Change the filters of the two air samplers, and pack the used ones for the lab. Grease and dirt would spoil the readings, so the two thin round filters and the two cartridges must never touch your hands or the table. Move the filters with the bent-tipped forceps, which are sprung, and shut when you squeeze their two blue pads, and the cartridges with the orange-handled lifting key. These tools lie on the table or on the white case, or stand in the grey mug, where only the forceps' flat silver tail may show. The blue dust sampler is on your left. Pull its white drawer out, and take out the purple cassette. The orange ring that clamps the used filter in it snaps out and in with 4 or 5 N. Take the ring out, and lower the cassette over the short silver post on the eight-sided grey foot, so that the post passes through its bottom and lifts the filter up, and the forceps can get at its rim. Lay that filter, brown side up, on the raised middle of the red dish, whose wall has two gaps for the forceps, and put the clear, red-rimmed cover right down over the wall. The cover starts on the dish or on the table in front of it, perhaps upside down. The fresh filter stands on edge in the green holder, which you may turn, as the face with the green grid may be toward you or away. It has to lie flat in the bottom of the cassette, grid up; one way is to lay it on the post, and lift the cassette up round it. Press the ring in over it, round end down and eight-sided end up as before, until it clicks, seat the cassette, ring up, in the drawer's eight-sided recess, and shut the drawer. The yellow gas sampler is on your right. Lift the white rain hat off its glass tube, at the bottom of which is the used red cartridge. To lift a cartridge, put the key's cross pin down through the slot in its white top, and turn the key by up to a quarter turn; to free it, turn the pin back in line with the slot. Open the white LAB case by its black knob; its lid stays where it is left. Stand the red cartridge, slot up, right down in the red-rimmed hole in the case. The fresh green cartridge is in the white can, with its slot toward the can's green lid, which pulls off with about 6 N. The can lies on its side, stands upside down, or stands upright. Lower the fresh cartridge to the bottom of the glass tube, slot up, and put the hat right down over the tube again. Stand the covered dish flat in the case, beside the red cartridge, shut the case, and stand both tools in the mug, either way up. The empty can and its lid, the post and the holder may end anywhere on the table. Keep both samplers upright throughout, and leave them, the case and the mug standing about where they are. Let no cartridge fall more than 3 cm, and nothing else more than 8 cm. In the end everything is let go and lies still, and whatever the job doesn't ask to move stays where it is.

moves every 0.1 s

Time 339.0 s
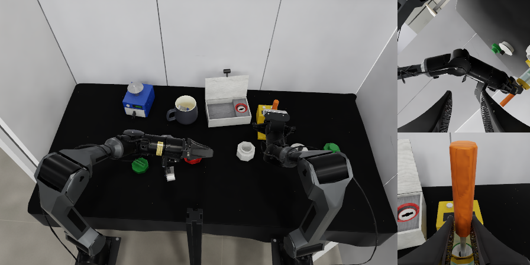C555 R565715420513528595599500487016 L509697366598519494491570570030

R498501499498481501490
R498501499498481500490
R498501498498481500490
R498501498498481500490
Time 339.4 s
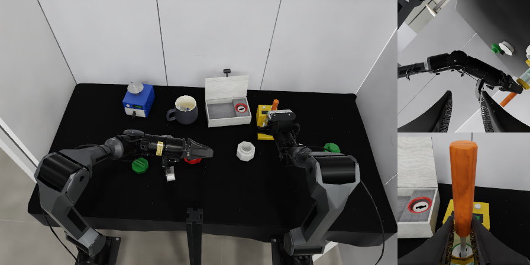C555 R565715420491528596600500509016 L509697366598519494491570570030

R499501498498481500490
R498501498498481500490
R498501499499481500490
R498500500499481500490
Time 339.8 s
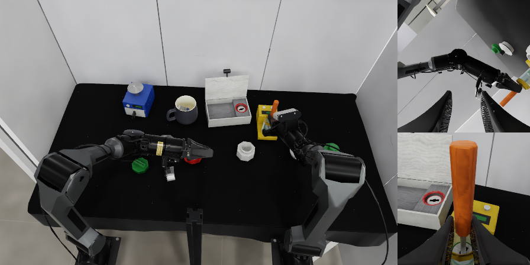C555 R565715419473529592596501528016 L509697366598519494491570570030

R498500500499481499490
R498500500499481499490
R498500499499481499490
R498500499499481500490
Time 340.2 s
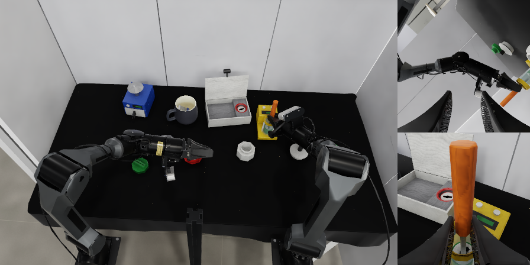C555 R564715419454529584588500548016 L509697366598519494491570570030

R499500500499487500490
R499500500499493500490
hold
hold
